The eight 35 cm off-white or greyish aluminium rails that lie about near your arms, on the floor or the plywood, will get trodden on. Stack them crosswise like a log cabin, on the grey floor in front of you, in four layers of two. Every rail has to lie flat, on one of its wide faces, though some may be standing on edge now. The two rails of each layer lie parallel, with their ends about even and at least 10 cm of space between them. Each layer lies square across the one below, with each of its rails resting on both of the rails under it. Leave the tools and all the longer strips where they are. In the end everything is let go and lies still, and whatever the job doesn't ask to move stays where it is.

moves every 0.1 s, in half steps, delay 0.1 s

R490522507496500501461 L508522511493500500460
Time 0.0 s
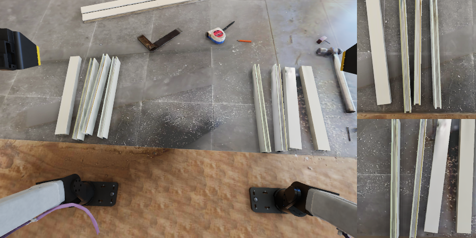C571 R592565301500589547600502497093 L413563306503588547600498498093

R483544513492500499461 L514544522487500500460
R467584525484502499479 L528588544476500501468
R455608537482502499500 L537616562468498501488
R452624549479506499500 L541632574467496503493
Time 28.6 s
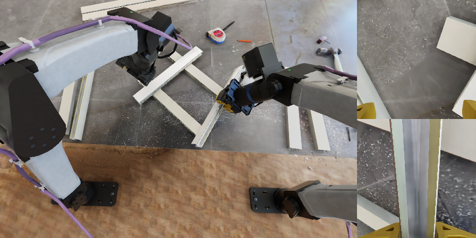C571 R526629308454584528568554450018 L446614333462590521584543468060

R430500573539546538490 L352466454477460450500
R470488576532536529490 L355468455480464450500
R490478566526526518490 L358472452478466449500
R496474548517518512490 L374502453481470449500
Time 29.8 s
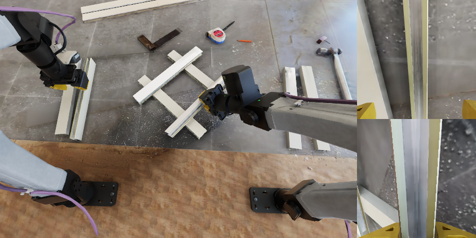C571 R519631314450575544553566447018 L403623324497600497600503502060

R502480529511508504490 L517498502501502492500
R502480529511508504490 L517498502501502492500
R500480530511508504490 L516498501501502492500
R500480530511508504490 L516498501501502492500
R499480526511508504490 L516500501501502492500
R498480524511506504490 L516498501501502492500
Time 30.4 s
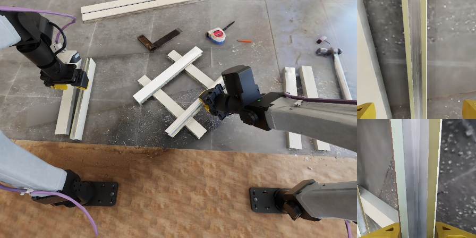C571 R519631314450575544553566447018 L403623324498600497600503502060

R498480524511506504490 L516498501501502492500
R499480526511506504490 L516498501501502492500
R498482524511506504490 L516498501501502492500
R500482523511506504490 L516498501501502492500
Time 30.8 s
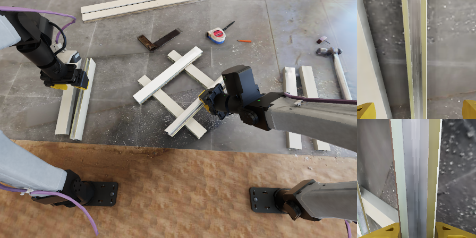C571 R519631314450574545553567448018 L404623324498600497600502502060

R500482523510506503490 L514498502502500493500
R501484522510506503490 L510498500
R501484522510506503490 L507498500
R501484522508506504490 L506498501
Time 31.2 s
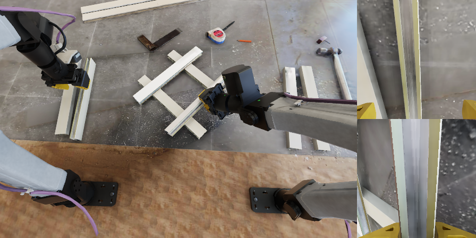C571 R519631315450574545553567448018 L405623324501600498600499502060

R501484522508506504490 L504498499
R500484520508506504490 L504498499
R499484518508506504490 L504498499
R499484521508506504490 L504498499
R500484520508506504490 L504498499
R501484522510506503490 L504498499
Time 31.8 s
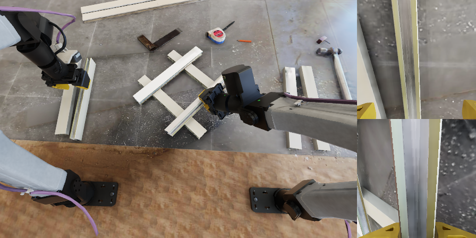C571 R519631315450574545553567448018 L405623324501600498600499502060

R500484520510504503490
R500484520510506503490
R500484520508506504490
R500484520508506504490 L498496501
R504486525511508504490 L496516501
R506490528514508505490 L490536500500496500500
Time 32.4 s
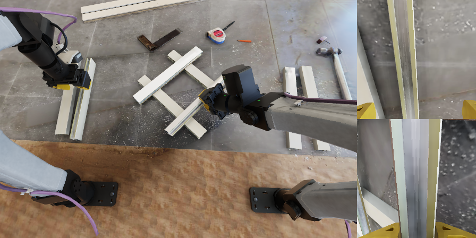C571 R519631315450574545552567448018 L405623324501600498600499502060

R510500530514510505490 L487552500
R513512530514512505490 L484558505
R510518530514512505490 L485562507
R509520528511510504490 L486564505
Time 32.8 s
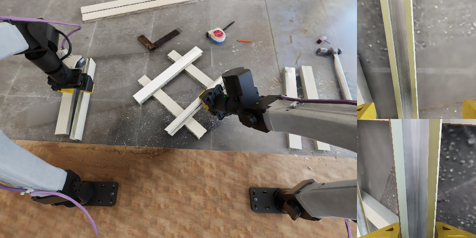C571 R519633316450571549551570450018 L405630323501600498600499502060

R511510522507508502490 L486554505
R515500513502508499490 L488544507
R519502508500508497517 L489530506500498500460
R518502507500508497517 L490522503500498500460
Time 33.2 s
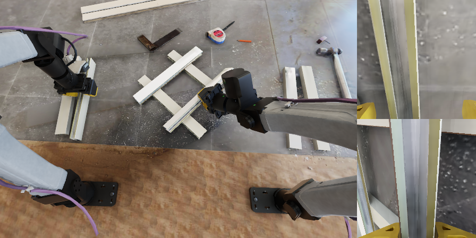C571 R518633318448569551549573451026 L405635324501600499600499502032

R518502507499508496515 L490518500497498500460
R518502507500508497500 L490518497497498500479
R518500507500508497500 L490516497497498500482
R518500507500506497500 L490516497497498500482
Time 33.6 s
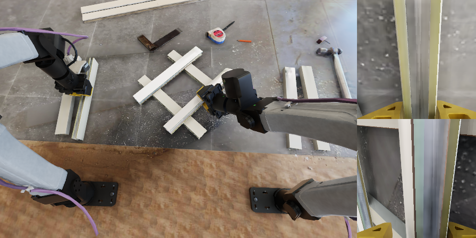C571 R518633318449569551549572451034 L405636324501600500600499502018

R516500508500506497500 L491516494494498499482
R521500501500506497500 L491490494
R528500497500506497500 L491462494
R535500486500506497500 L499410496496496498490
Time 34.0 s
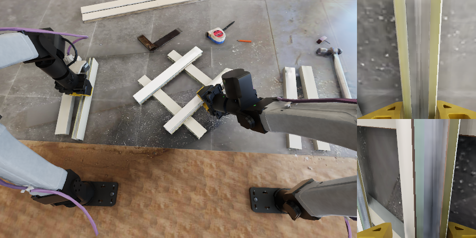C571 R519634317449570551549572450034 L405635324501600499600499502018

R539490482502506499500 L508362497498494497490
R541478478506504501500 L556352490501480482490
R545476473507504502500 L601360478501466469490
R544478469508502501500 L652408462499458456490
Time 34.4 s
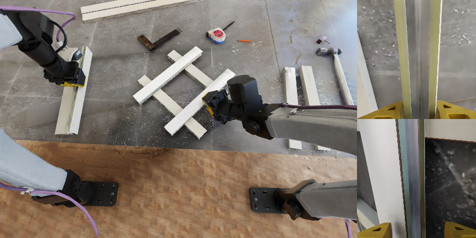C571 R526636311452572551549570447034 L413616326509600503599491509018

R541478468508500501500 L676450461497452450490
R528450484508500501500 L682478465501446449490
R514422499508500504500 L679488474506442448490
R542396508501492494500 L676484494517438449490
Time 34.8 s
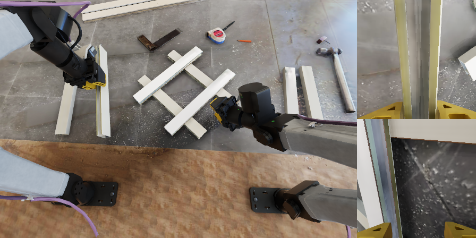C571 R530633307453571552548571448034 L438615317527596502593474526018

R573380513492484486500 L678476513526436448490
R622402515482474473538 L679472524533436447490
R648442496474462462538 L680470531534436446490
R661490470462454453520 L675480538538434448490
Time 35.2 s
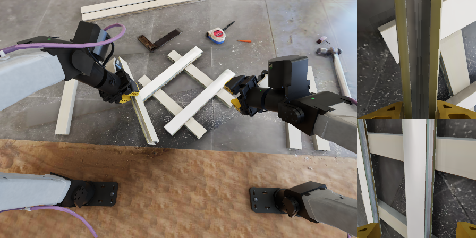C571 R547615316458575552555566449071 L467618311542589517578455543018

R658514457457446450500 L666490547542434450490
R656518457458442452500 L616504557538442458490
R658508463464442452500 L569512568536450465490
R661500468471442449500 L530500575528460474490
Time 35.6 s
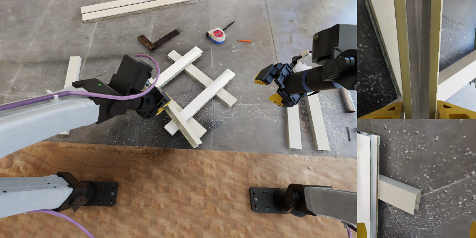C571 R574616317470590530577542452071 L488625308550579535560439552018

R668498473473444445500 L513488566524472482490
R659524474476444443500 L510476550517482487490
R650552476479446443500 L508480540516488491490
R601572474482456456500 L504484535514490495490
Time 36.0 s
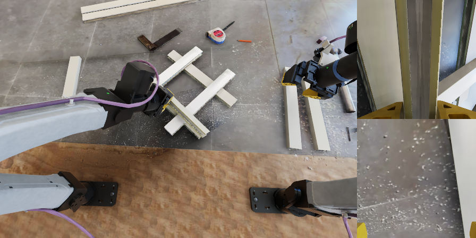C571 R601620316491598517595514472071 L489626313551575543552434554018

R562576483487468467500 L503486530512490496490
R532554489493480478500 L502488529512492496490
R521530494496488485500 L502488529510492497490
R518508501500494490500 L502488529510494497490
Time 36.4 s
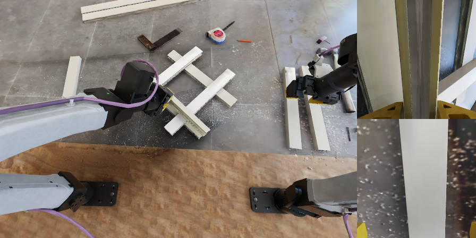C571 R606628314498599513598504481071 L489626313551574544552433554018

R514502499500496493500 L505486529512494496490
R511504494 L503488528512494496490
R510504493 L503488528510492497490
R508504491 L503488528510492497490
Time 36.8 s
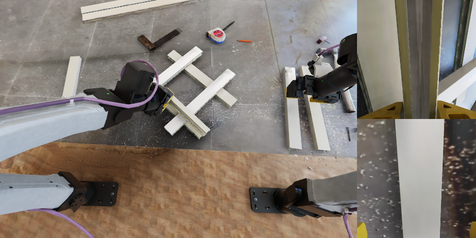C571 R606628315499599514598503482071 L489626313551574544551433554018

R508504491 L503486528510492497490
R508504491 L503486528510494497490
R508504491 L503486528510494497490
R508504491 L503488528510494497490
R508504491 L503486528510494497490
R506504491 L503488528510494497490
R502504493 L503488528510494497490
R501504494 L503486528510494497490
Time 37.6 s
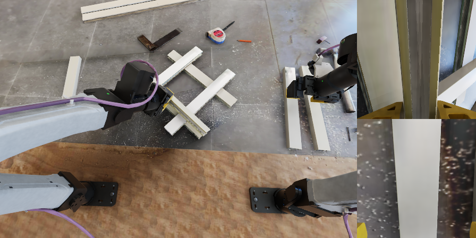C571 R607628315501599514599501483071 L489626313550574544551433554018

R501504494 L503486528510494497490
R501504494 L503488528510494497490
R498504494 L503488528510494497490
R498504494 L503488528510494497490
R498504494 L503488528510494497490
R498504494 L503486528510494497490
R498504494 L504486525510494497490
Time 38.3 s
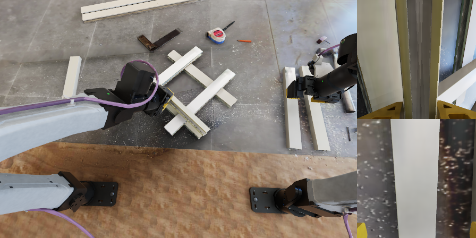C571 R607628315501599514599501483071 L489626314550574545551433554018

R499504496 L503486523509494496490
R499502496 L503486520508496497490
L503488518508496497490
L502490516506496498490
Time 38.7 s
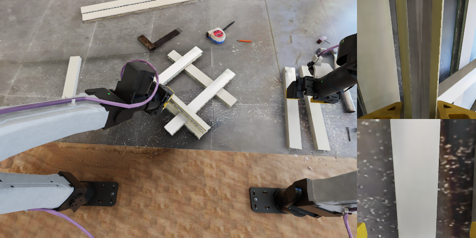C571 R607628315501599513599501483071 L489625314550573546551432553018

L502490516506496498490
L502490516505496496490
L504490515505498496490
R500518500 L501496517506498498490
R500536500 L499504518508498497490
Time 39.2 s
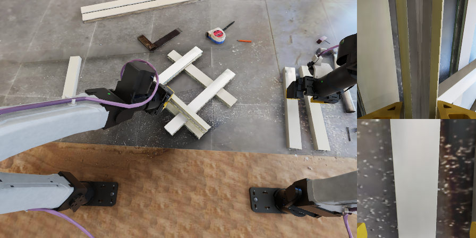C571 R607629314501599513599501483071 L489625315550573547550432553018

R500552500 L496506521508498497490
R502556506 L495508519509498496490
R505542514 L493506518508498497490
R506532518506500498500 L497504515508498497490
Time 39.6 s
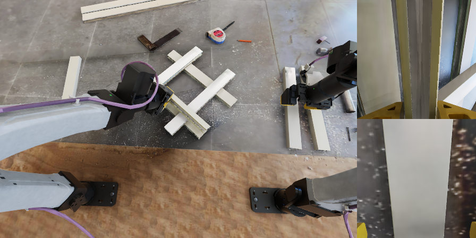C571 R606638312500600508599502483071 L489627316550572548549430553018

R507520520509500498500 L500506513506500498490
R506518518506500498500 L498508511
R504516515506500498500 L497512510
R504516512 L495516506
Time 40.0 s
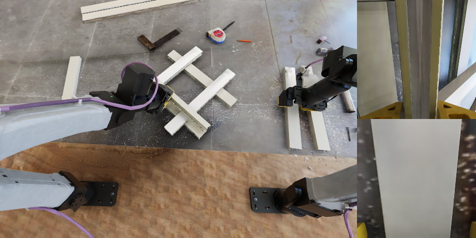C571 R607641313500600510599502483071 L489628317551570550548429551018

R503516510 L495518504
R503516508 L494522502
R502520509 L493524500
R502526509 L490528497
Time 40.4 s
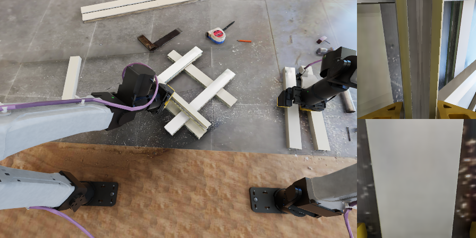C571 R607642313501599510599501483071 L490628318553568551547427549018

R500514507 L489520496496500505490
R501502504 L486510495495500506490
R498502504501500502460 L486510495495500506516
R498504504501500502460 L486512495495500506516
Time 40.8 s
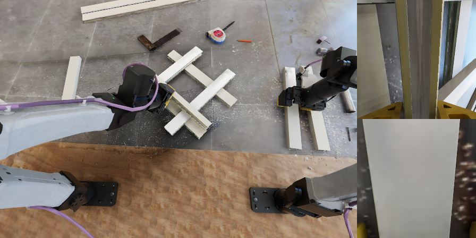C571 R607642314501599511599501483047 L490628318553568551547426549026

R498504504501500502460 L486512495495500506515
R498498504501500502461 L488508497496500505500
R498498504501500502461 L489506498
R498498504501500502461 L489506498
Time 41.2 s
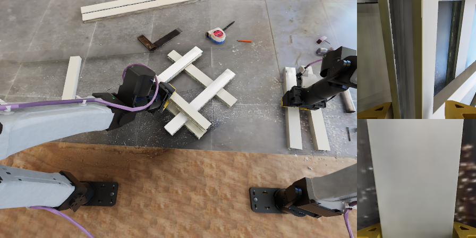C571 R607642314501599511599501483040 L490629318552568551547427550033

R498498504 L489506498
R499472506 L484506492
R499448506 L477506487
R493398508 L470506477
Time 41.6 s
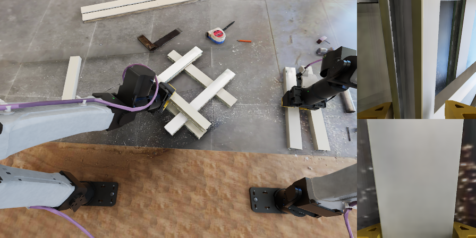C571 R607641313501600510599501483040 L489630316551570550548429551033

R488350511 L464498472
R452330529507484500490 L461486469
R415330537510470500490 L459480466
R365382540504456502490 L458484464
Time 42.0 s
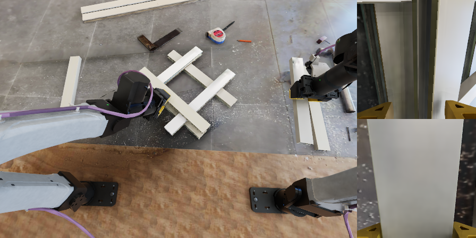C571 R604624319501599513599500489040 L484631312550570550547429552034

R341430536500452503490 L457488463
R339462537498454504490 L469468473
R344476546500456503490 L482446483
R348486555500458503490 L463414498498508507500
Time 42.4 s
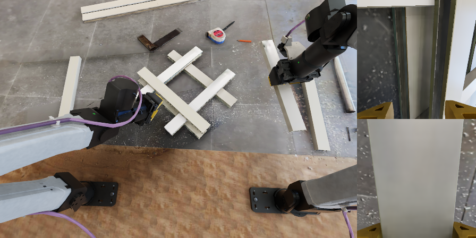C571 R575617328497599512598500520040 L478626308550570551547428552034

R346488559500458503490 L437392510491514512500
R345484558501456504490 L394408523486522521540
R344482556502456503490 L367446513479534531540
R344484553500454503490 L348496495469544539538
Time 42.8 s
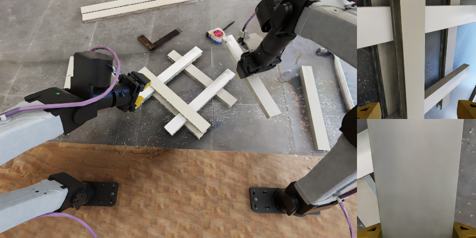C571 R553618337495599511591500540040 L464610317546571552550430551072

R342486550500452503490 L351522483463550541518
R350502544497452502490 L355526482465554539509
R359518532494452502490 L359518484468558537500
R406538512493464500490 L359508487473558538500
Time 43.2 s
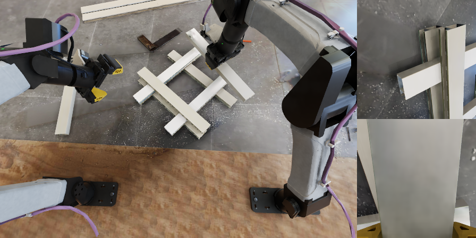C571 R528620350492599513579498562040 L437612322536587535570451551089

R450552493493474500490 L357502491475558537500
R486534475490486500490 L356504492476556538500
R490506490496492505490 L350504494478554540500
R485480507504496509490 L347512494479552541500
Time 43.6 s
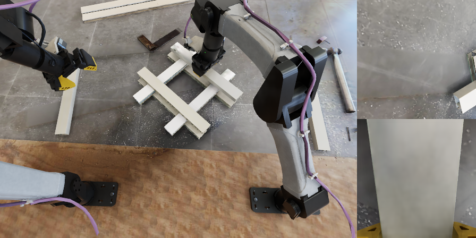C571 R523630347495600505572500569040 L411611329524594524587468538089

R486476511506498511490 L347516494479550541500
R484476509506498511490 L370552491482548542500
R483476511506498511490 L392582490483548541500
R482476509506498511490 L435596484485538529500
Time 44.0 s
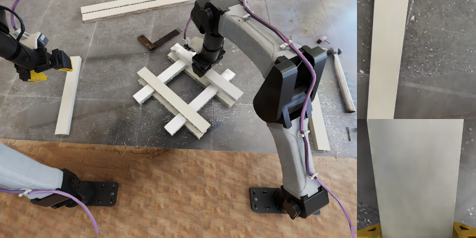C571 R523630347495600505572500570040 L389617331508598516597489522089

R483476511506498511490 L464596489490530520500
R484476509506498511490 L483566491494518512500
R484476509506498511490 L488534494496512508500
R483476511506498511490 L490512497498508504500
